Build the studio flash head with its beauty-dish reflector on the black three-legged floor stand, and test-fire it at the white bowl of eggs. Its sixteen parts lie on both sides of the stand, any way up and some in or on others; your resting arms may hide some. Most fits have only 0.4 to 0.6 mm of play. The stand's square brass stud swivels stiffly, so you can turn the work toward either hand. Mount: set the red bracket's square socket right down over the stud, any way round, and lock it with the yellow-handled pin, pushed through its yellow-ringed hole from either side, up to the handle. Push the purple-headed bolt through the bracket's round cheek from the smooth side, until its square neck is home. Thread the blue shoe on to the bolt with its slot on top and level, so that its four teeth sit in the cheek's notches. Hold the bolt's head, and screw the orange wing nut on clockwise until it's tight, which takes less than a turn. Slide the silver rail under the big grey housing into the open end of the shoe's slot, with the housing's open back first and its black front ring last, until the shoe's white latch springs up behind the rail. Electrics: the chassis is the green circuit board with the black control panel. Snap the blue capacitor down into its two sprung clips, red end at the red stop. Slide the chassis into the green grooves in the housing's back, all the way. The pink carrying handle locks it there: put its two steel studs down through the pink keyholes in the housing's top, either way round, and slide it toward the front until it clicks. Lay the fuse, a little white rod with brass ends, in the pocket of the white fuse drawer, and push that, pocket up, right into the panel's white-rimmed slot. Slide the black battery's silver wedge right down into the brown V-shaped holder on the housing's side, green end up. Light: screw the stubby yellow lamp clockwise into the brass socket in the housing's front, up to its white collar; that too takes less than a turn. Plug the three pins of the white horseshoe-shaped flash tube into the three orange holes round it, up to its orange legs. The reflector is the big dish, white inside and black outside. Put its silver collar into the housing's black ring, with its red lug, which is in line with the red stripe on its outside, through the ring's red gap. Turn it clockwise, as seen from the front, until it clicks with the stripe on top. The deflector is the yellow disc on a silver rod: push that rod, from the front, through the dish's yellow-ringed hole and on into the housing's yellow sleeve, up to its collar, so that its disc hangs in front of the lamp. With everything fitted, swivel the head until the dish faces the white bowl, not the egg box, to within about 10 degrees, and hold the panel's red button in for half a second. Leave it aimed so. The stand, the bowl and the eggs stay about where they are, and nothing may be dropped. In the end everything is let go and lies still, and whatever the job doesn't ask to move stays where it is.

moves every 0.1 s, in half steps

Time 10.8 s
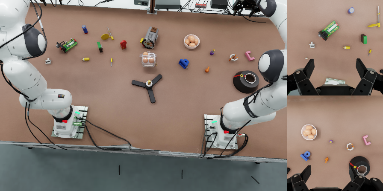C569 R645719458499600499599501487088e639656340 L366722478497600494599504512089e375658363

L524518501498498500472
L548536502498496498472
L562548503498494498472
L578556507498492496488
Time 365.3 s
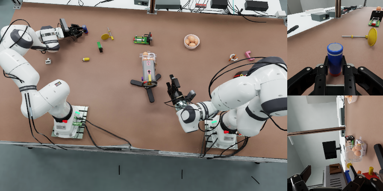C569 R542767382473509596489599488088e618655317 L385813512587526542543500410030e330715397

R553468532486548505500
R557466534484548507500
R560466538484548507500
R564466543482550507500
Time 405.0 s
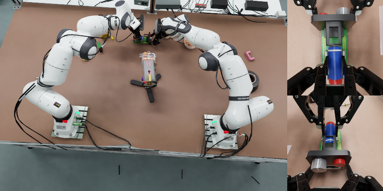C569 R514821491431572505508500600077e603723390 L496815492536593496493499400030e415708398

L496530494500502492490
L492532494500502494490
L492532494
L492532494
L492532494
L492532494
L492532494
L492532494
L492530494
L492530494
L494524494
L496516496500502498490
L498508496
L498500496500500500490
L498500496500500500514
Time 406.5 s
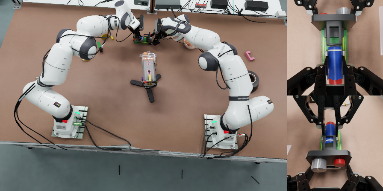C569 R514821492431572505508500600077e603723390 L496815492537593496493499400030e415708399

L498500496500500500507
L498500496500500500507
hold
hold
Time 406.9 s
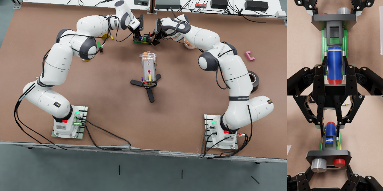C569 R514821492431572506508500600077e603723389 L496815492537593496493499400036e415708399

hold
hold
hold
hold
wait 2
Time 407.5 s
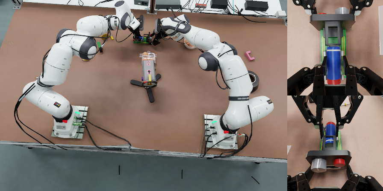C569 R514821491431572506508500600077e603723389 L496815491536593496493499400036e415707398

hold
L496500502
L492500502
L488500502
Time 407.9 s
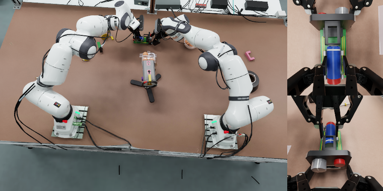C569 R514821491431572506508500600077e603723389 L495815491536593496493499400036e415707398

L484500503
L482500503
L482500503
L486498503
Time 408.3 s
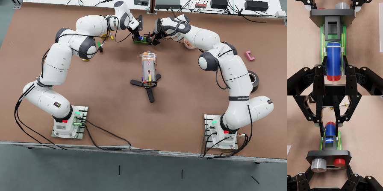C569 R514821491431572506508500600077e603723389 L494815491535593497494499400036e414706398

L490498502
L494498502
L496500502
L496500502
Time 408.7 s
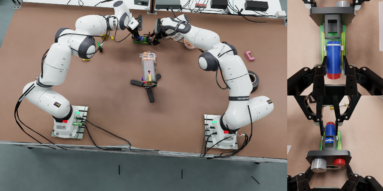C569 R514821491431572506508500600077e603723389 L493815491536593497494499400036e414705398

L496500502
hold
hold
hold
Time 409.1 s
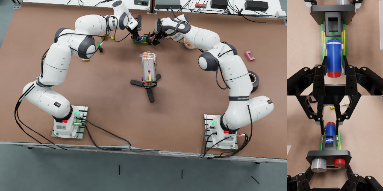C569 R514821491431572506508500600077e603723389 L492815492536593497493499400036e413705398

hold
hold
hold
hold
L502500500500500500464
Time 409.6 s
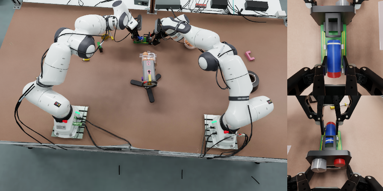C569 R514821491431572506508500600077e603723389 L492815491537593496493499400036e413705398

L502500500500500500464
L500500500500500500464
L500500500500500500471
L500500500500500500471
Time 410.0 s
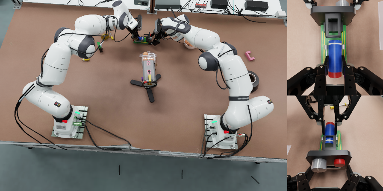C569 R514821491431572506508500600077e603723389 L493815491537593496493499400030e413705399

L500500500500500500471
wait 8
L508498498
L516496493500500498490
L522500491
L526502489
L525506487494502494490
L527512485490502492490
L525518483498502490490
L525524483505500486490
L521528483497500486490
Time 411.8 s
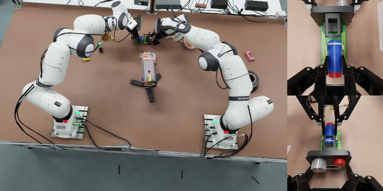C569 R514821492431572506508500600077e603723389 L493815492540592497493500400030e412705399

L517530481487500487490
L513532481490502488490
L509536484494502490490
L507538484498502492490
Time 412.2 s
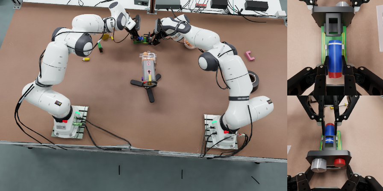C569 R514821492431572506508500600077e603723389 L493815491544590496494499400030e410705400

L501540484
L495540486498502498490
L493540486
L492538488
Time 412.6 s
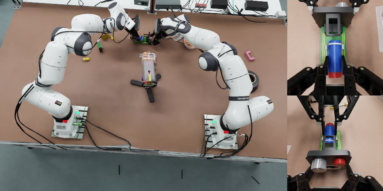C569 R514821492431572506508500600077e603723389 L493815491546589496494499400030e409705400

L492538488
L492538488
L492538488
L492538488
L492538488
L492538488
L492538488
L492538488
L494528490
L496520492
L496510496500500500490
L498500498
L498502498500500500514
L498502498500500500510
L498502498500500500510
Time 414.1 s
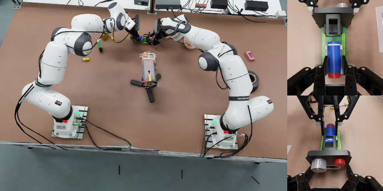C569 R514821492431572506508500600077e603723389 L493815491546589496494499400037e409705400

L498502498500500500505
L496502498
hold
hold
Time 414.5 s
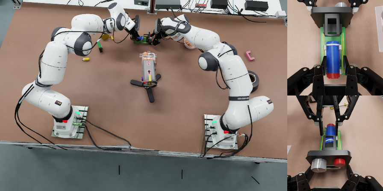C569 R514821492431572506508500600077e603723389 L493815491546589496494499400039e409704400

hold
hold
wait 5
L492490502
L486476503
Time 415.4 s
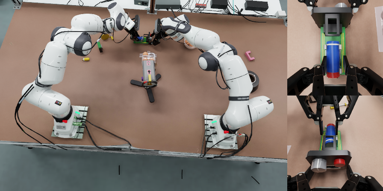C569 R514821492431572506508500600077e603723389 L493814491546589496494499400039e409704400

L480466503
L478460501
L480462497
L482464493
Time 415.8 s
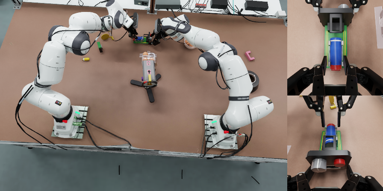C569 R514821492431572506508500600077e603723389 L489809493546589498495501400039e408700399

L486468491
L488470490
L494480490
L498486490
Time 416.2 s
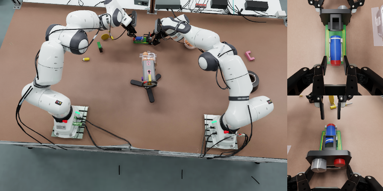C569 R514821492431572506508500600077e603723389 L487806493546589498495501400039e406697398

L502494490
L504496492
L504498492
L504496494
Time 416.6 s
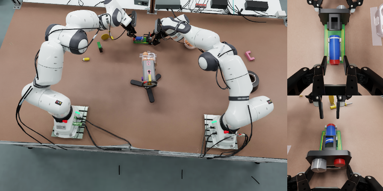C569 R514821492431572506508500600077e603723389 L487806492545589497495500400039e406696398

L504496496
L504496498
L506496500
L506496502
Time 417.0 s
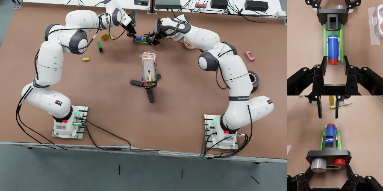C569 R514821492431572506508500600077e603723389 L487805491545589496494499400039e406696398

L506498502
L504500502
L504500504
L502500504
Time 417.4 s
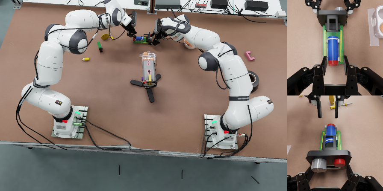C569 R514821492431572506508500600077e603723389 L487805491546589496494499400039e406696398

L502502504
L502502502
L502504502
L502504502
L500504502
L500504502
L500504502
L500504502
L500504502
L500504502
L500504502
L500504502
hold
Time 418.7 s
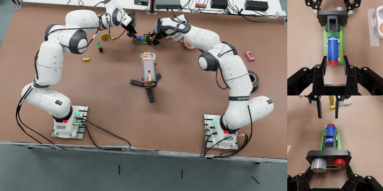C569 R514821492431572506508500600077e603723389 L487805491546589496494499400039e406696398

hold
hold
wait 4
R500500500
R500500500500500500514
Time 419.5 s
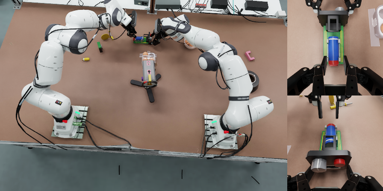C569 R514821492431572506508500600077e603723389 L487805492546589496494499400039e406697398

R500500500500500500511
R500500500500500500511
R500498500500500500508
R498490504
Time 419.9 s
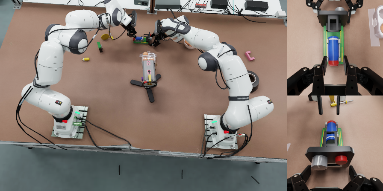C569 R514823491431573505508501600088e603724390 L487805492546589496494499400039e406697398

R496482506
R496480506
R498482504
R498486502
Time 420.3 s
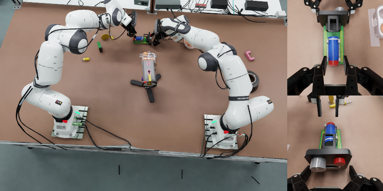C569 R514822492431572506508500600088e603724390 L487805492546589496494499400039e406697398

R500490498
R500494496
R498500496
R494502494498496498500
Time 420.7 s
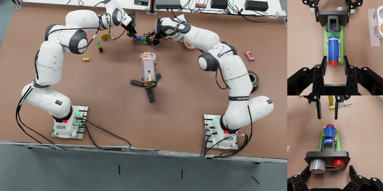C569 R513820492431572506508499600088e602723389 L487805492546589496494499400039e406697398

R492504494498494496500
R490504496496492496500
R492504500496496496500
R494508504
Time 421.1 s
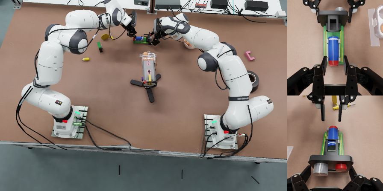C569 R512819491432573503504500600088e602723389 L487805492546589496494499400039e406697398

R496512506
R496516504
R498516504
R498516504
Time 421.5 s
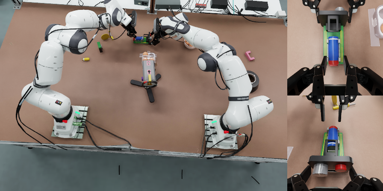C569 R512819491432574503505500600088e602724389 L487805492546589496494499400039e406697398

R498514504
R496510504
R496504504
hold
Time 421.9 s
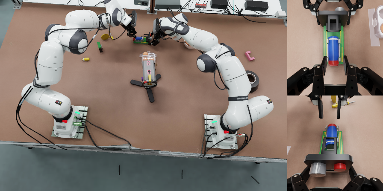C569 R512821491432574503505501600088e601727389 L487805492546589496494499400039e406697398

R500496500
R502496500
R502498498
R502498498
R502498498
R502498498
R502498496
R502498498
R502498498
R502498498
R502498498
R502498498
R502498498
R502498498
R502498498
R502498498
R502498498
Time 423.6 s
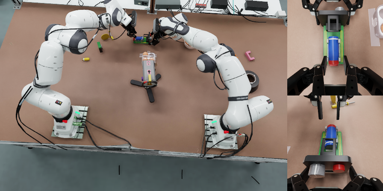C569 R511821492432574503505501600088e601727389 L487805492546589496494499400039e406697398

R502498498500498500460
R502500496500500500460
R502500498500500500460
R502502498500500500460
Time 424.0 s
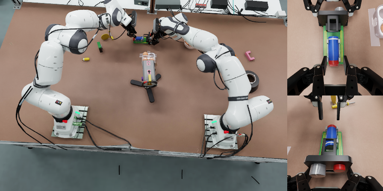C569 R512821492432574503505501600078e601727389 L487805492546589496494499400039e406697398

R502500498500500500460
R502500498500500500460
hold
hold
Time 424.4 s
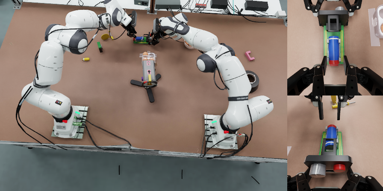C569 R512821491432574502505501600078e601726389 L487805492546589496494499400039e406697398

hold
hold
hold
hold
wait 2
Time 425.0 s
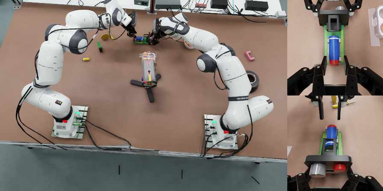C569 R512821491433574502505501600078e601726389 L487805492546589496494499400039e406696398

L502472496506508504540
L502446492512516506540
L507420470520528509540
L508400450525536513537
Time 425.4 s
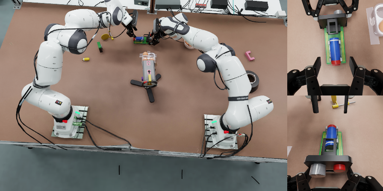C569 R512821491433574502505501600078e601726389 L489800491544590498485505401071e406693396

L510392414527540517524
L510392390527540517511
L509398368527540517500
L504404358525538517500
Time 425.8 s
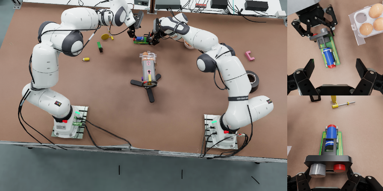C569 R512821491433574503505501600078e601726389 L494786479537593503465517408088e406681386

L497418366521532517500
L493430380517528515500
L490438394515524513500
L487458428510516510500
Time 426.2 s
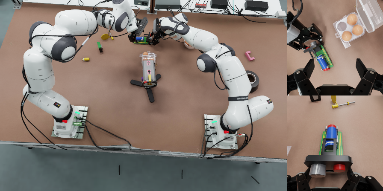C569 R512821491433574503505501600078e601726389 L497776462531595506450522416088e404670373

L489460432510514508500
L493460428510514508500
L499454418510516510500
L497460432508512508500
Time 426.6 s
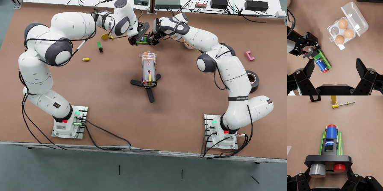C569 R512821491433574503505501600078e602726389 L498771452528596508441524422088e403665366

L497456428508512508500
L497456424508512510500
L498452414508514510500
L495460430506508508500
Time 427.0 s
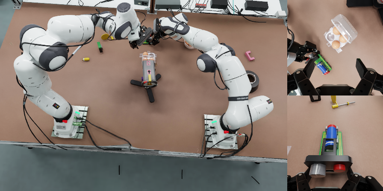C569 R512821491433574503505501600078e602726389 L501766442526596510434525429088e401661360

L495458426506510510500
L491458422506510512500
L494456412506514512500
L493462428504508510500
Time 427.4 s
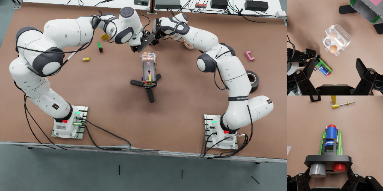C569 R512821491433574503505501600078e602726389 L503762431523596512427526437088e399659354

L491460426504510510500
L491460424506512512500
L493460416507514514500
L498458406509516516500
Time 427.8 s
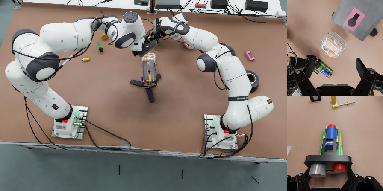C569 R512821491433574503505501600078e602726389 L505758421520597514420524445088e397657348

L498458402509516516500
L498458402509518516500
L496460404509520516500
L496464406511520518500
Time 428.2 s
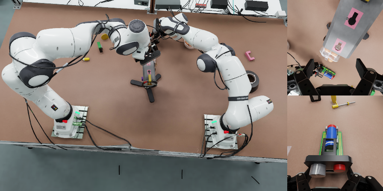C569 R512821491432574503505501600078e602726389 L508754406515597516412521457088e396655343

L496466410511522518500
L498472408511526520500
L498478414511528522500
L497482434509522518500
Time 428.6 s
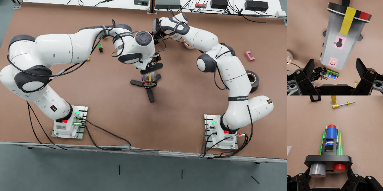C569 R512821491432574503505501600078e602726389 L510752391509598520405515471088e395655339

L498488450509524520500
L498492462507524520500
L497492478505518516500
L499500486503518516500
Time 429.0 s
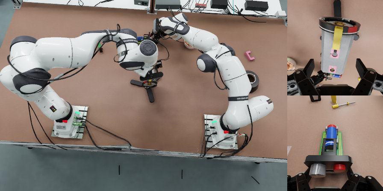C569 R512821491432574503505501600078e602726389 L510753385505597524402509483088e395655337

L502510492503520516500
L502516500503518516500
L506520502501514514500
L506520504498512512500
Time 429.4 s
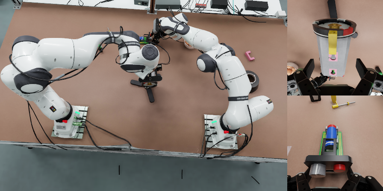C569 R512821491432574503505501600078e602726389 L510755384502597526400504493088e397655338

L506512506498506510500
L506510508498504506500
L506508508
L506510508
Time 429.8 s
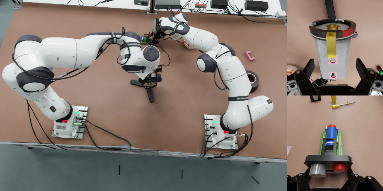C569 R512821491432574503505501600078e602726389 L509758384500597526400501495088e398656339

L506508508
L508506506
L508502506
L508500506
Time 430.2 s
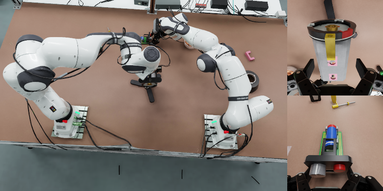C569 R512821491432574503505501600078e602726389 L509759384499597526400501496088e399656340

L508498506
L508498506
L508498506
L508498506
L504500506
hold
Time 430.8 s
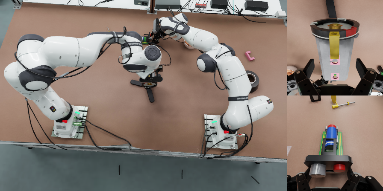C569 R512821491432574503505501600078e602726389 L511759385500597525400501495088e400656341

hold
L496498498
L496496496
L496496498
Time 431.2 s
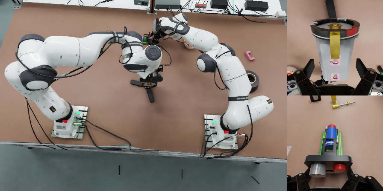C569 R512821491432574503505501600078e602726389 L511759385499597525400501495088e400656341

L496498500
L496498500
L496498500
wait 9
L496504502
L496510504
L496514504
L496518506
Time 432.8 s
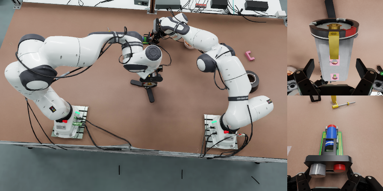C569 R512821491432574503505501600078e602726389 L510759385499597525400500495088e400656341

L498522506
L500524506
L504526508
L506530508
